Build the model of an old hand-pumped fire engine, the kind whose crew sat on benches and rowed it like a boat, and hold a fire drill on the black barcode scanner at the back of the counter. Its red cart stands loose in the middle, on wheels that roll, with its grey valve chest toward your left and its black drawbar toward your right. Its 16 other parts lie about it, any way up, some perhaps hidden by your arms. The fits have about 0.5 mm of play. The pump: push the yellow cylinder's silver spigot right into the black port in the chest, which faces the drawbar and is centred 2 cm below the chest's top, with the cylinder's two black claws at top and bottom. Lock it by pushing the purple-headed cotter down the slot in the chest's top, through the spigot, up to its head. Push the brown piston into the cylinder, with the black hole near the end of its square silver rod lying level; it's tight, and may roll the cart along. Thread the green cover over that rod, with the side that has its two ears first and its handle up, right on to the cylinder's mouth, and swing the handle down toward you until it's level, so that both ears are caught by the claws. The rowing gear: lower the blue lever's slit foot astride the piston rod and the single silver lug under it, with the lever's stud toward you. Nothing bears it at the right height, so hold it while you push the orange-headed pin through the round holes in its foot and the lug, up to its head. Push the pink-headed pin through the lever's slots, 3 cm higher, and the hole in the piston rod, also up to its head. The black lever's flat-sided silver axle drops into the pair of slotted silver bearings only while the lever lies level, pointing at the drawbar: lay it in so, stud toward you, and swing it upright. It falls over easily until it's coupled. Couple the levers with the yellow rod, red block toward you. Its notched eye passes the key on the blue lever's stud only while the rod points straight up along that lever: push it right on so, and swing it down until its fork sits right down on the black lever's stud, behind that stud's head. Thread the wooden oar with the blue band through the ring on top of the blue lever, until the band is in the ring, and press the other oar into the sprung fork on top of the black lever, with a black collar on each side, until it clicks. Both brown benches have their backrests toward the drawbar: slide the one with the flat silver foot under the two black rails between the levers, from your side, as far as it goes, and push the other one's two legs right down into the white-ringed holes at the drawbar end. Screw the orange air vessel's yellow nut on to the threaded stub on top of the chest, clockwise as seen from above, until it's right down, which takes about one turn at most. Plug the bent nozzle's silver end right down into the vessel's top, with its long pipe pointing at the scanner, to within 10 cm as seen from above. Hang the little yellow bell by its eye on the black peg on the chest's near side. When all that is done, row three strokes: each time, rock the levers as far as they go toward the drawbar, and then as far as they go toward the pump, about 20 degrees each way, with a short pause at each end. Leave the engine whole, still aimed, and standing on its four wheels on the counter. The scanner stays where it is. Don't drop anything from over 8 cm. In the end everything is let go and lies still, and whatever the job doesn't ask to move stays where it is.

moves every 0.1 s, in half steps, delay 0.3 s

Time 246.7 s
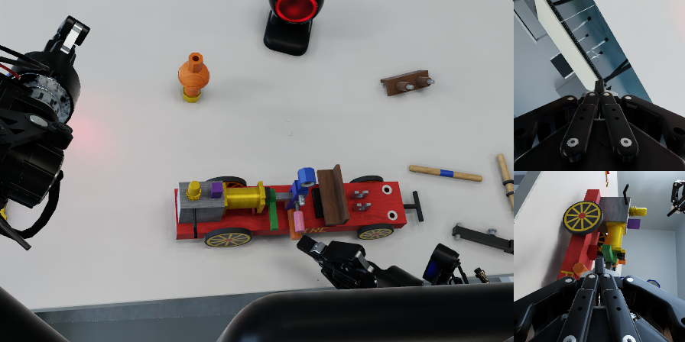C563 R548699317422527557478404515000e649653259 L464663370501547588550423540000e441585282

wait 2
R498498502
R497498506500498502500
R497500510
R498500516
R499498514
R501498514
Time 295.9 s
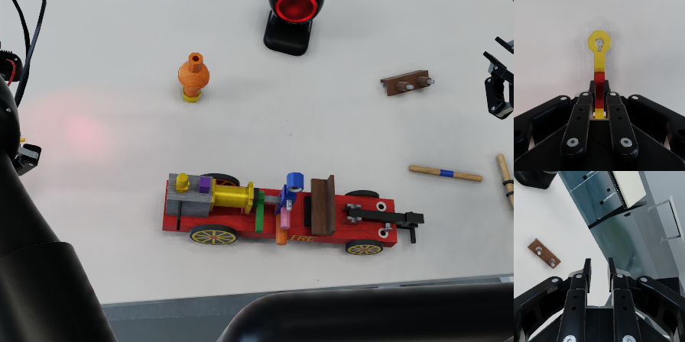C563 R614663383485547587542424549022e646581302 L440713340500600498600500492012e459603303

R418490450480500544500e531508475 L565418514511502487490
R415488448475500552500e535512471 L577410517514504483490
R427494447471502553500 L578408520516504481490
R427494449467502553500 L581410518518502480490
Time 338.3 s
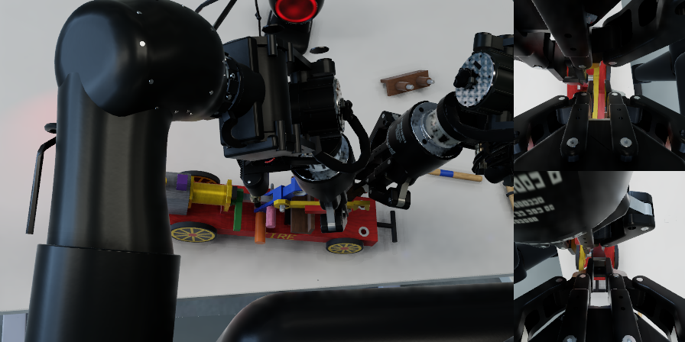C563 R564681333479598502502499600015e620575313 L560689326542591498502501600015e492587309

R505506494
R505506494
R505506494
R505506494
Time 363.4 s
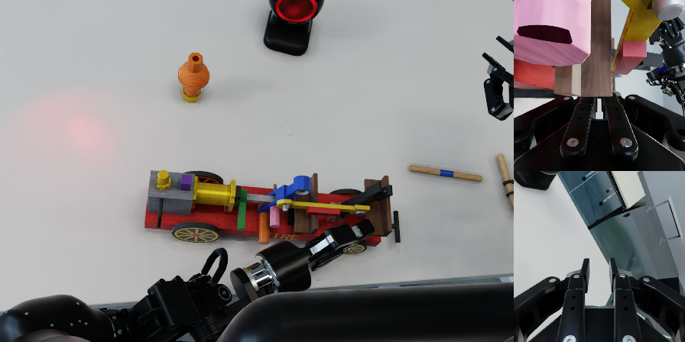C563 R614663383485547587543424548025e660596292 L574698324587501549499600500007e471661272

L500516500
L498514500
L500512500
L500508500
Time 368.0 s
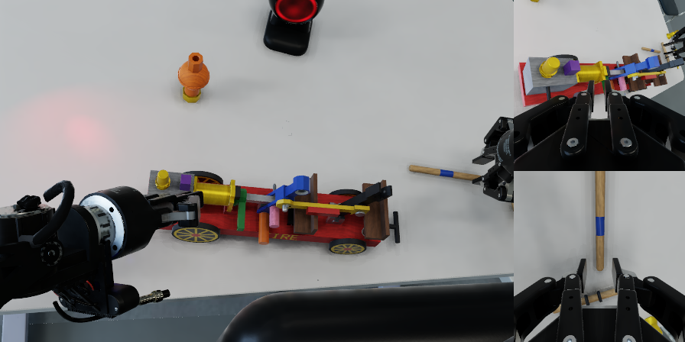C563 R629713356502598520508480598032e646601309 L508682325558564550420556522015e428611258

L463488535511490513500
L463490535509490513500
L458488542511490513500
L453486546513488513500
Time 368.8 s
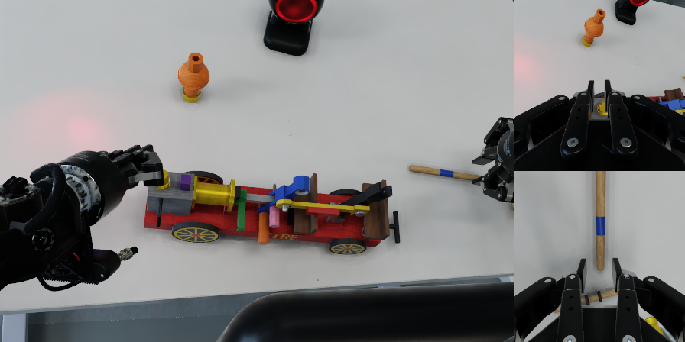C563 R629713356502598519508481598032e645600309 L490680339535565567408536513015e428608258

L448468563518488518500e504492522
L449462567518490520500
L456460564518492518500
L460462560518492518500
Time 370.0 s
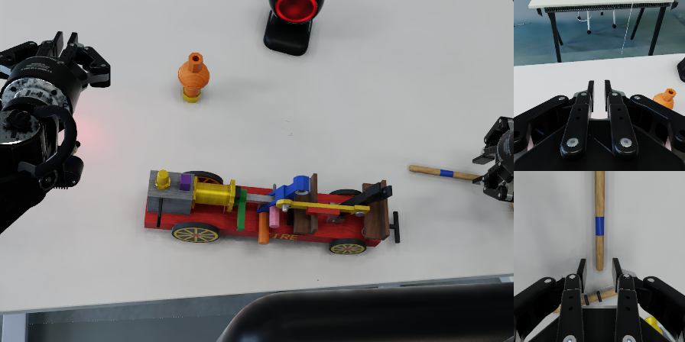C563 R629713356502598519508480598032e645600309 L465665369501548588400501501015e430609267

L500494504
L500494504
L500494502
L500496502
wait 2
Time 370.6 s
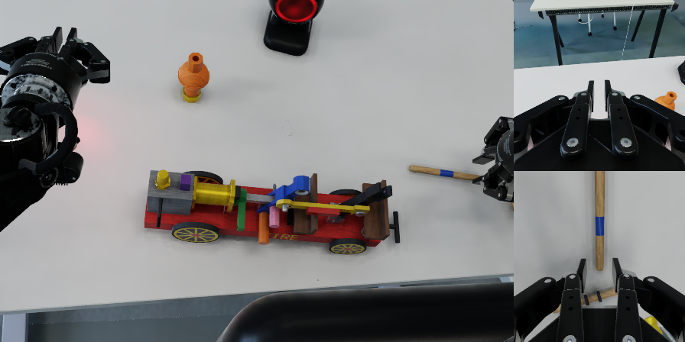C563 R629713356502598519508480598032e645600309 L465664370501547588400500500015e430609267

hold
R500514502
R499530506
R500540502
R498538500
R498530498
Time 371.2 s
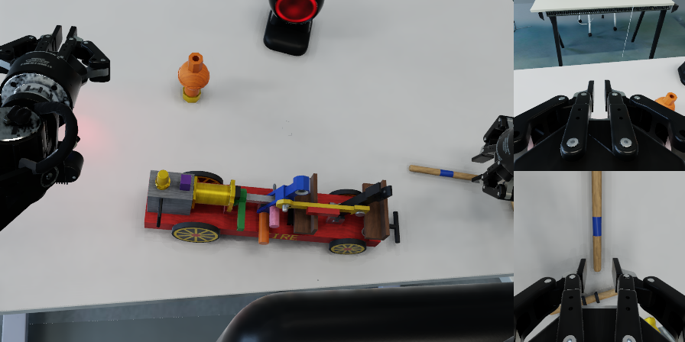C563 R629713357502598520508480598032e645600309 L465663370500547588400500500015e430609267

R500522498
R500512498498500500466
R498506498498500500466
R498502496500500500479
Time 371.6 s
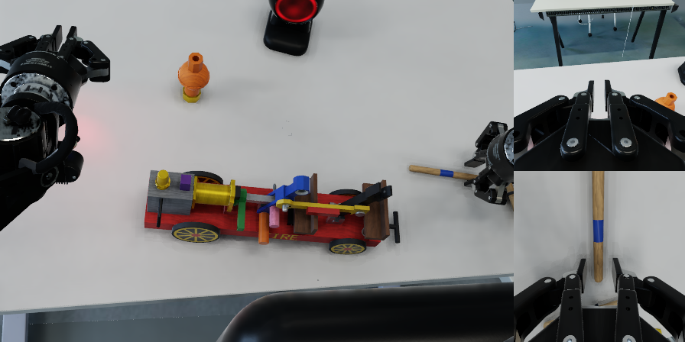C563 R630720358502598520508480598032e643606311 L465663370500547588400500500015e430609267

R498502496500500500491
R498502496498500500491
R500502496498500500491
R500492496
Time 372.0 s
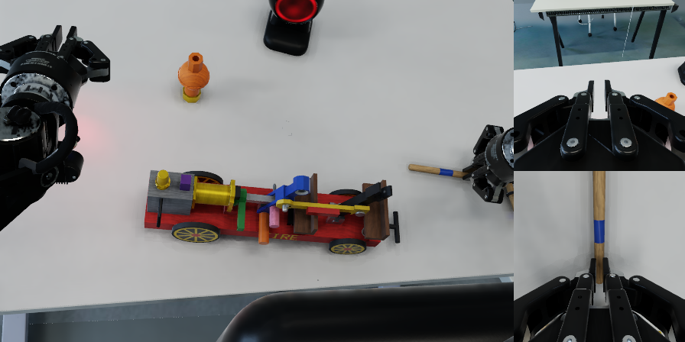C563 R629721359502598520508480598010e642607312 L465663370500547588400500500015e430609267

R500482496
R502464502
R503452506
R503466506
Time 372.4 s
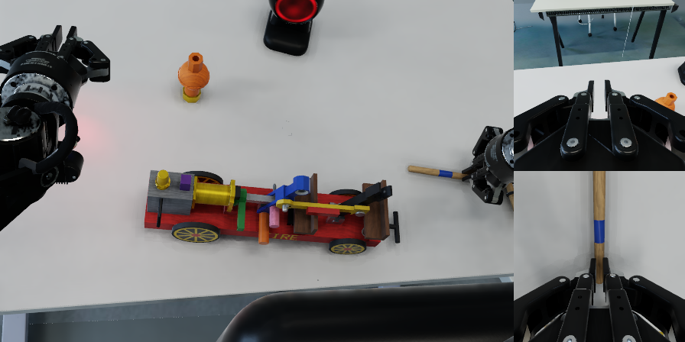C563 R629720358502598519508481598010e642606312 L465663370500547588400500500015e430609267

R504486504
R504496502
R504498502
R504498502
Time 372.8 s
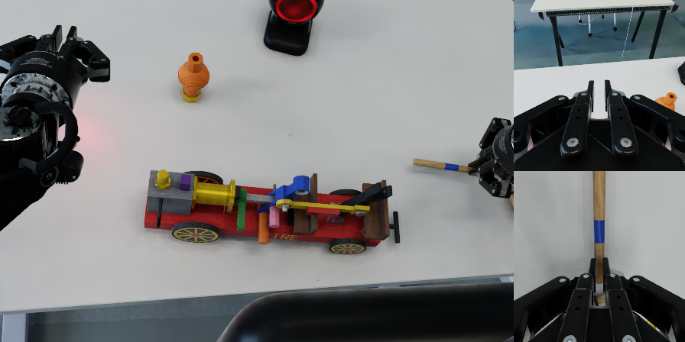C563 R629714358501598519508481598010e644601310 L465663370500547588400500500015e430609267

R504498502
R504498502
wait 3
R494476495500502504490
R487454491499504506490
R464436478501514514490
R445430465500520522490
R440428460499524528490
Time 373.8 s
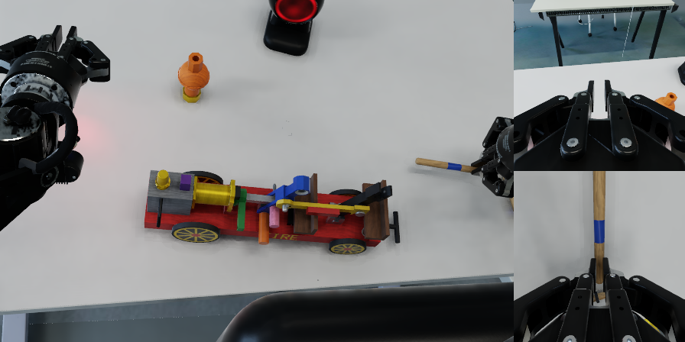C563 R629711357501598519509481598010e645599309 L465663370500547588400500500015e430609267

R442428460497528530490
R444430460495532532490
R445432463493532533490
R447434465491532533490
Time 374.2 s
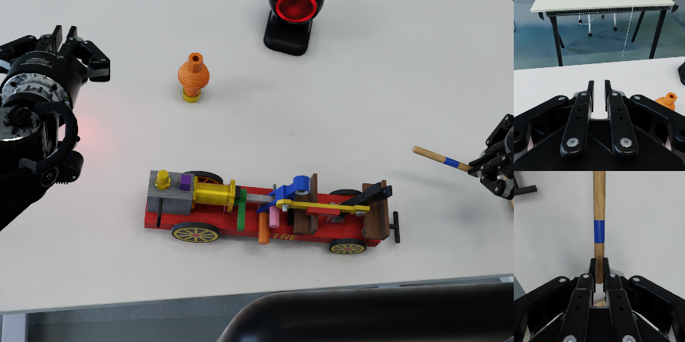C563 R618698349488598518527486595010e652591301 L465663370500547588400500500015e430609267

R449434465491532533490e523480452
R447438463487532535490e520482456
R445438465487532535490
R443446464485530535490
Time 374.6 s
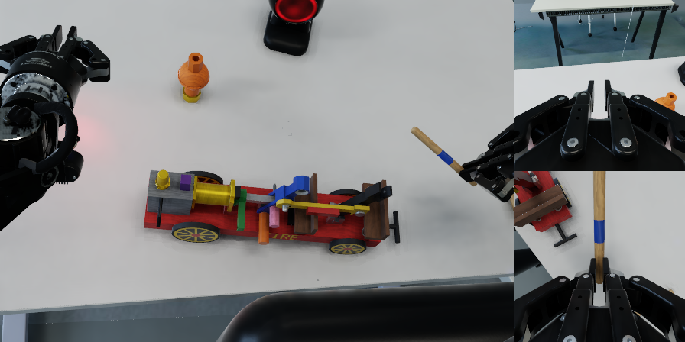C563 R608686342472595516548499588010e658588292 L465663370500547588400500500015e430609267

R442454458481530534490
R440464454477528534490
R436470452475528534490
R434482450475526534490
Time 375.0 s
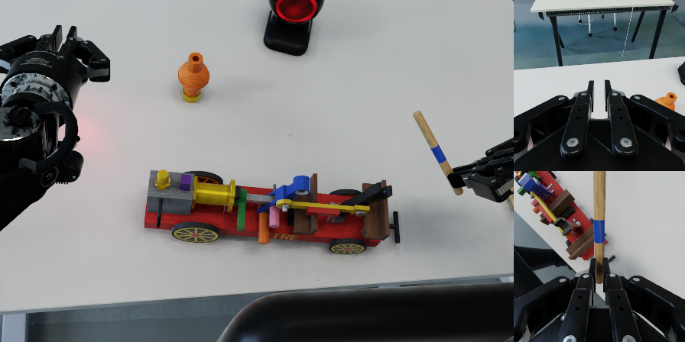C563 R595673333450585514565526571010e662586283 L465663370500547588400500500015e430609267

R433490445473524534490
R433504441469522531490
R429512441467520531490
R428524437465518529490
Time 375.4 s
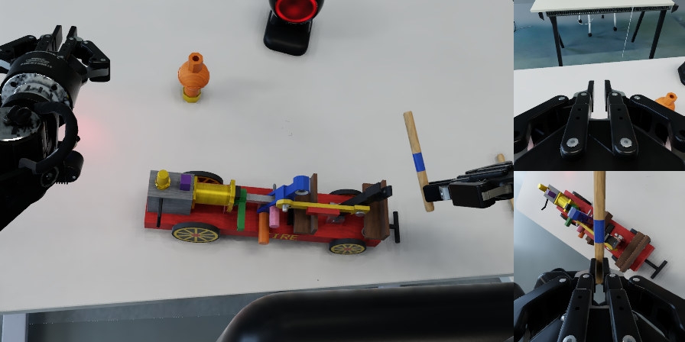C563 R581667323432573512567554550010e664587280 L465663370500547588400500500015e430609267

R428532435465516529490
R426538431465512527490
R424540428463510525490
R426538429468506523490
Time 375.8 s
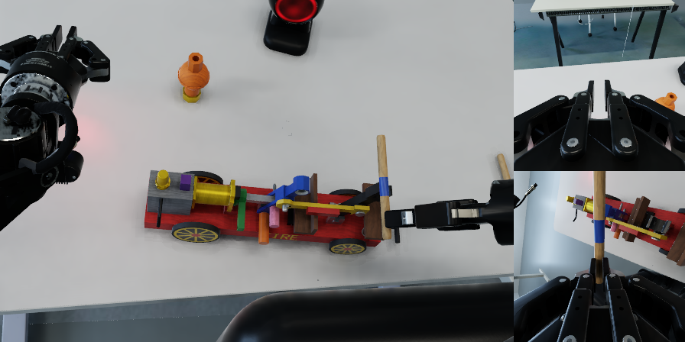C563 R568668315421560511560575529010e663590285 L465663370500547588400500500015e430609267

R430536435472504519490
R444534458481504512490
R454530476487502509490e481572512
R474524502493500505490e494550497
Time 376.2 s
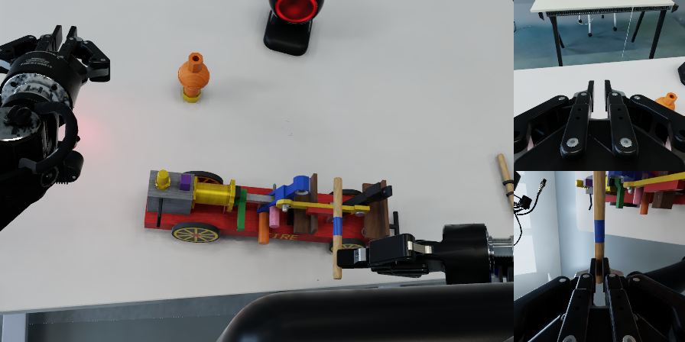C563 R552676302411545506545589504010e656604299 L465663370500547588400500500015e430609267

R490522517
R498512516
R497502506
hold
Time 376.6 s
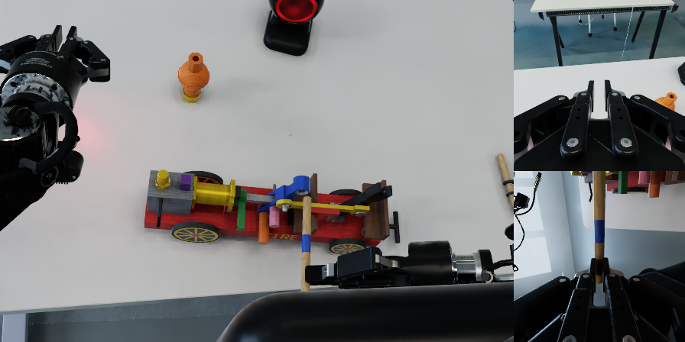C563 R545681300409540504540591497010e653615302 L465663370500547588400500500015e430609267

hold
hold
hold
hold
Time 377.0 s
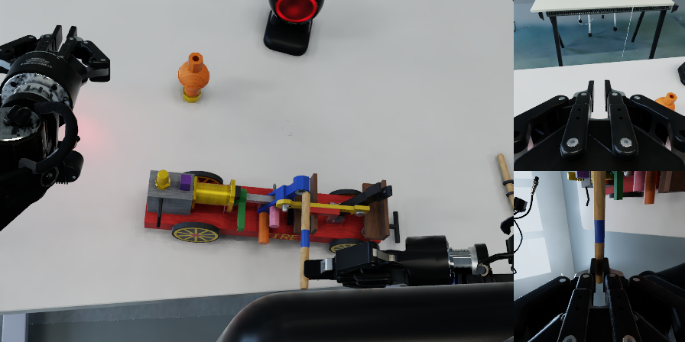C563 R545682302409540504540591497010e652616302 L465663370500547588400500500015e430609267

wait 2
R500500498496498500490
R500500498494496499490
hold
R498498500496496500490e509510487
Re509510487
R506504501
R506504503
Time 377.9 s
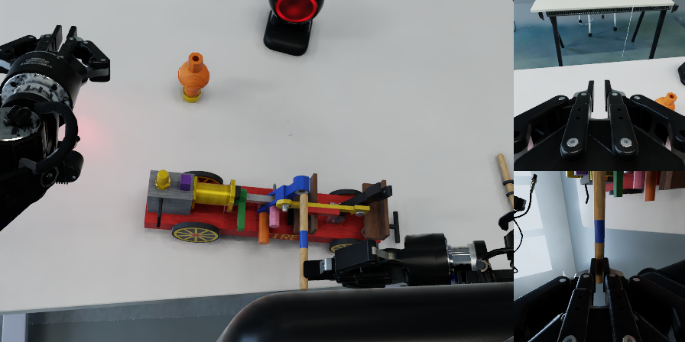C563 R545682301409540501540591495010e652615303 L465663370500547588400500500015e430609267

R503504506
R501500510
R501500510e509512487
R499498510e509514485
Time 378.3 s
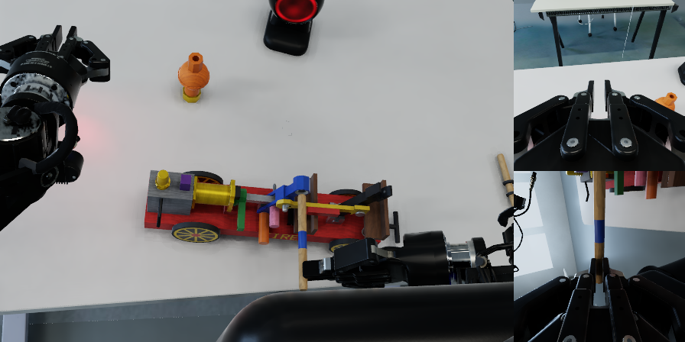C563 R545682301409541500541591494010e653617301 L465663370500547588400500500015e430609267

R503504508
R503502508
R503502510
R501500514e507512489
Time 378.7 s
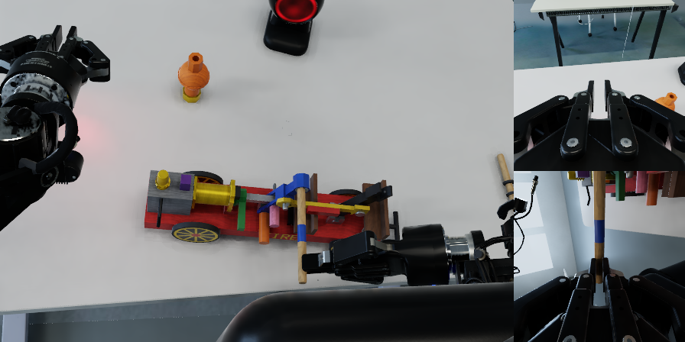C563 R544682303408540500540591494010e654618300 L465663370500547588400500500015e430609267

R500498516e507514487
R503502510
R503502512
R503502514
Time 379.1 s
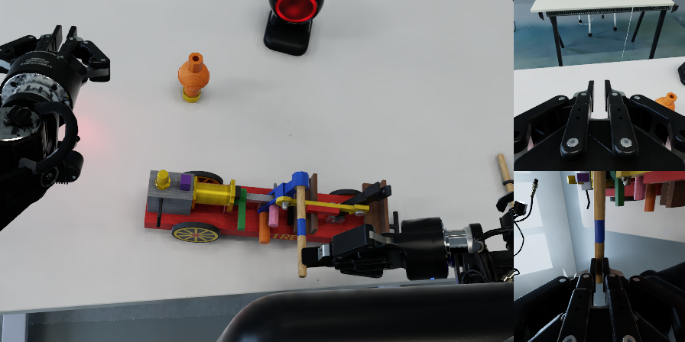C563 R544682306409540500540591494010e654619299 L465663370500547588400500500015e430609267

R501500514
R501500514e505514488
R501500514e505516486
R501502512
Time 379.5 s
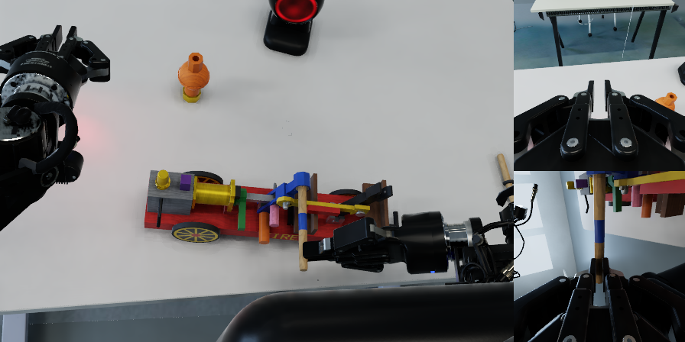C563 R545682308409541500541591494010e655620298 L465663370500547588400500500015e430609267

R501500512
R501500512
R501500512
R501500514e503514490
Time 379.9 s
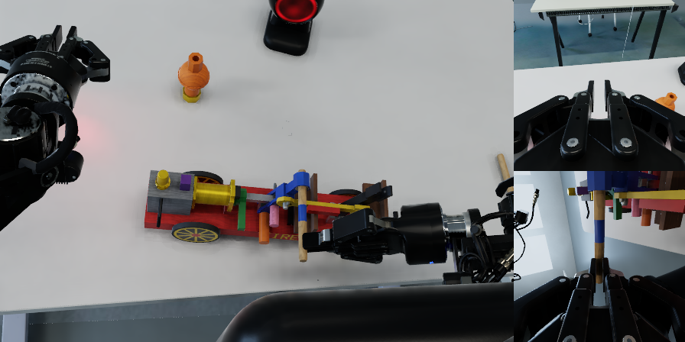C563 R545682311409541500541591494010e655621297 L465663370500547588400500500015e430609267

R500498516e503518488
R501500512
R501500512
R501500512
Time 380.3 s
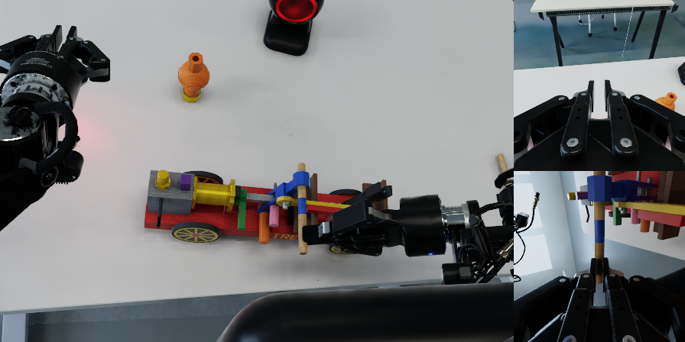C563 R545682313409541500541591494010e655622297 L465663370500547588400500500015e430609267

R501500512
R501498514e501514492
R500498516e501518490
R501500512
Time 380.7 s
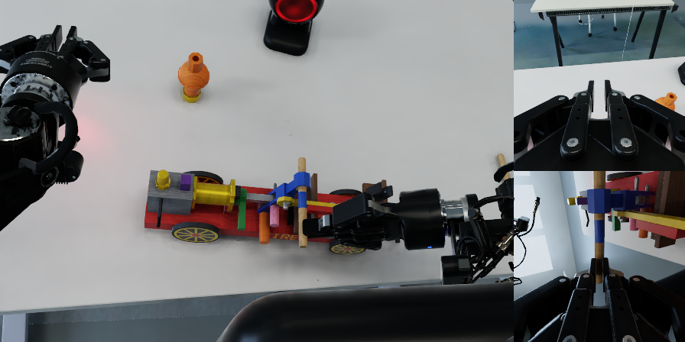C563 R545683316409541500541591494010e655624297 L465663370500547588400500500015e430609267

R501500512
R501500512
R499498512
R501498514
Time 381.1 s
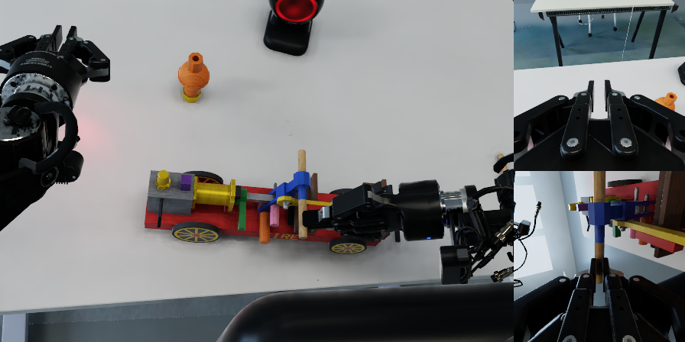C563 R545683319409541500541591494010e654626296 L465663370500547588400500500015e430609267

R501498514e499512494
R501498512e499514492
R499500506
R500500504
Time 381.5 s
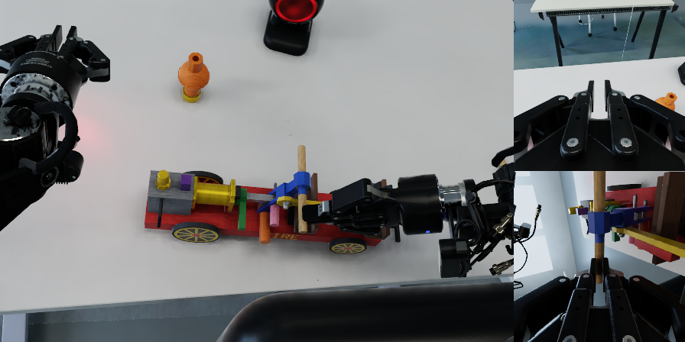C563 R546683321409541500541591494010e654626297 L465663370500547588400500500015e430609267

hold
hold
hold
hold
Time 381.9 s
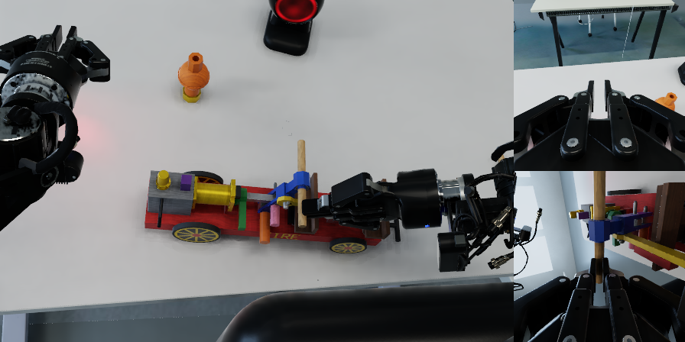C563 R545683323409541500541591494010e653628296 L465663370500547588400500500015e430609267

hold
R502500500500500500514
R502500500500500500509
R500500500500500500506
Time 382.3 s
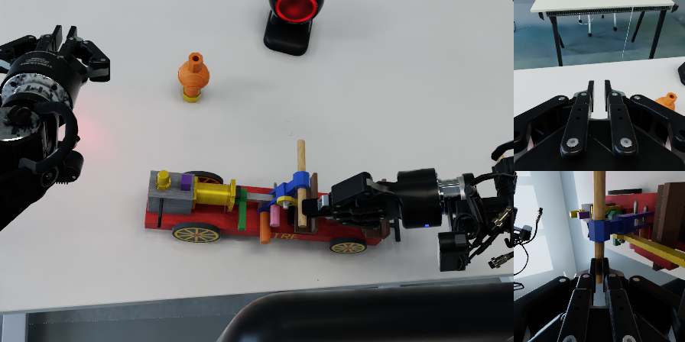C563 R545683322409541500541591494010e653628296 L465663370500547588400500500015e430609267

hold
hold
hold
hold
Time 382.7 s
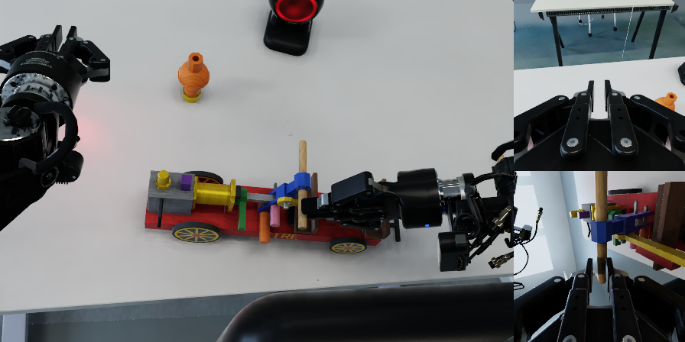C563 R545683322409541500540591494018e654627296 L465663370500547588400500500015e430609267

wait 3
R520486502
R538470502
R548462507504500496500
R549462511511500495500
R547464513515498491500
R545468514515498487500
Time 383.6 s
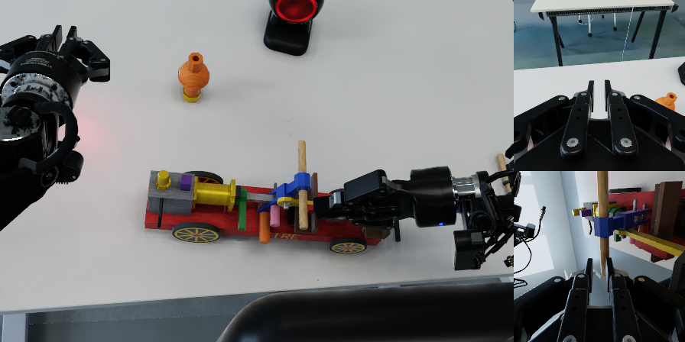C563 R550679322409541499541591494018e656624294 L465663370500547588400500500015e430609267

R548464519520498484500
R556460521524498484500
R574448527530502479500
R587442532533506475500
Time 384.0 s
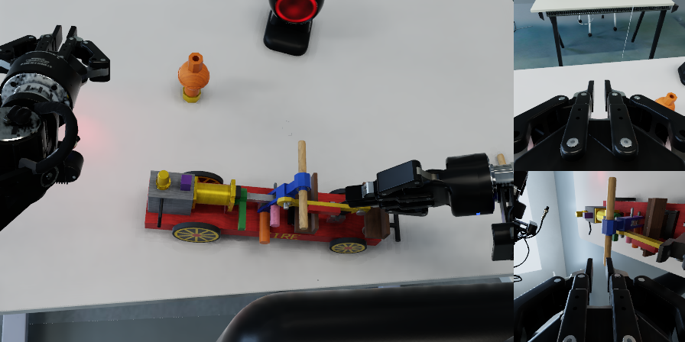C563 R559673324412547502547588503018e662615289 L465663370500547588400500500015e430609267

R601448540533514473500
R608460546531520475500
R611492553523522474506
R611522557513524473506
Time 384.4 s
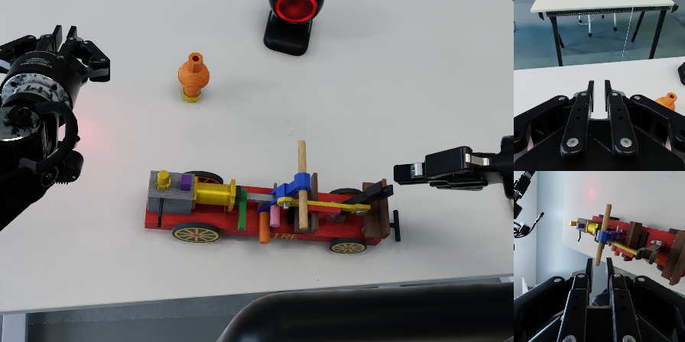C563 R574663330420558515560578519018e667602280 L465663370500547588400500500015e430609267

R606552550502522474507
R600574544496518474500
R595584535491512471505
R588586528489508471500
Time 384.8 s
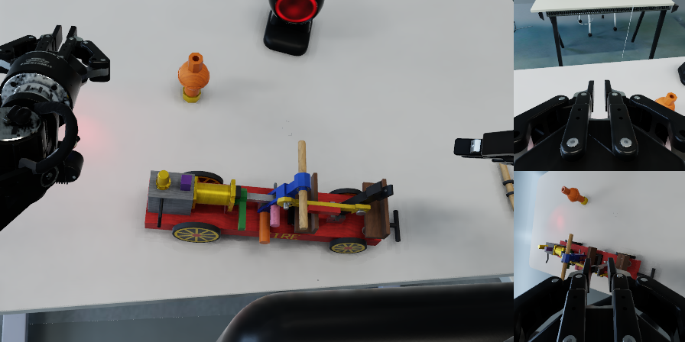C563 R596663340435568534576563518023e668594271 L465663370500547588400500500015e430609267

R586586526489506469500
R586586522489504467500
R584580522491500465500
R586578520491498465500
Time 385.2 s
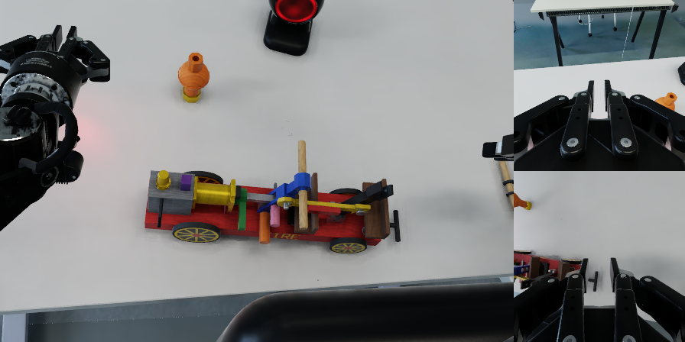C563 R617680348455582535589545508028e668598275 L465663370500547588400500500015e430609267

R580568524491496465500e481518550
R576560527493494465500e477514554
R555546537499490472500
R537546534500492478500
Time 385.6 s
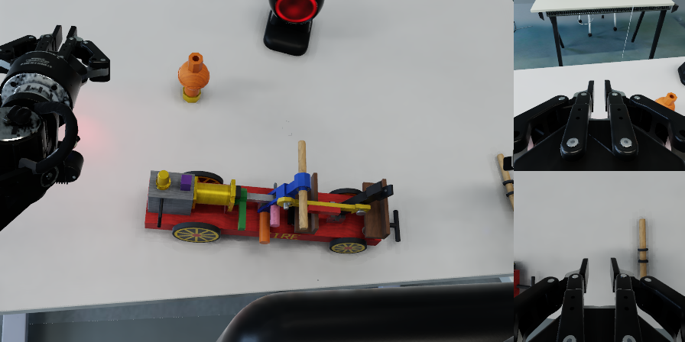C563 R636697351479594529598520505028e666604282 L465663370500547588400500500015e430609267

R516550520497496488500
R501550512
R496532504e486508523
R496514500e493494513
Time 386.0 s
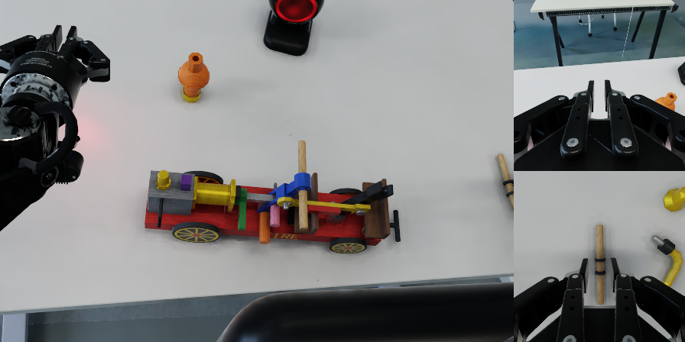C563 R648707357497596526600501510028e662608291 L465663370500547588400500500015e430609267

R495496510
R495494508
hold
hold
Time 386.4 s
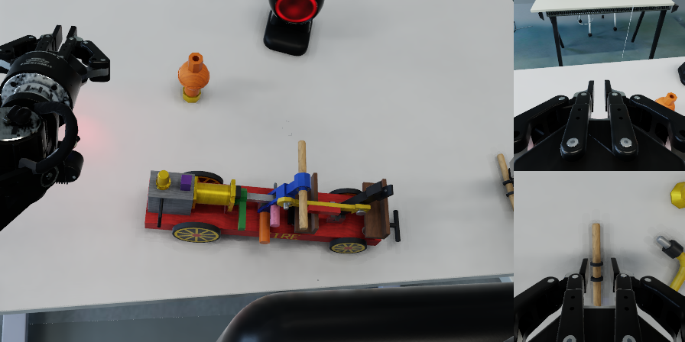C563 R649713358498597525600500510028e659610295 L465663370500547588400500500015e430609267

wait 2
R498516504
R497530508
R497538506
R498538504
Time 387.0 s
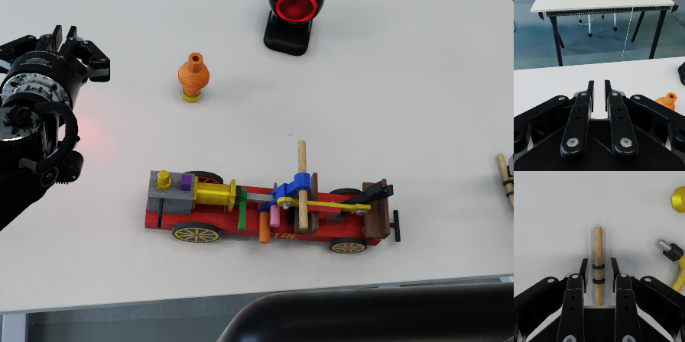C563 R648713358497597525599500510028e659610295 L465663370500547588400500500015e430609267

R498530502
R498522500e486502517
R500512500500498500471e491496513
R497500506502498498471
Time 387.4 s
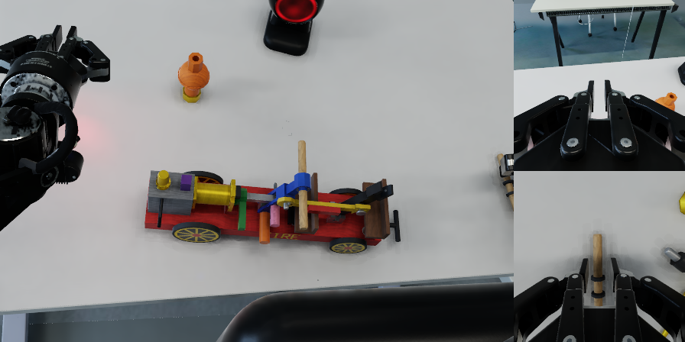C563 R648718361497597526600500510028e657614298 L465663370500547588400500500015e430609267

R498498504502500500484
R498500500500500500484
R500500500500500500484
R500490500
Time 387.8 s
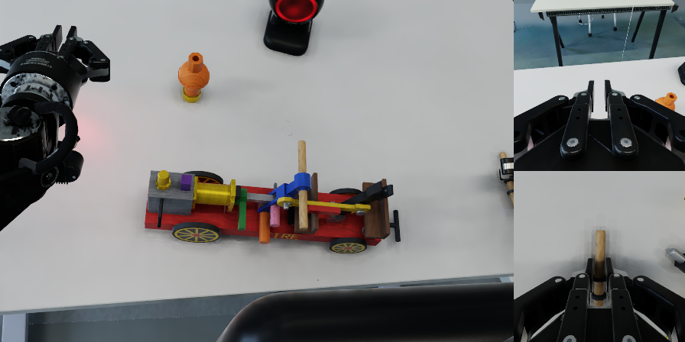C563 R648721360498597526599500510016e655615300 L465663370500547588400500500015e430609267

R500480500
R500464502
R502454502
R502468504
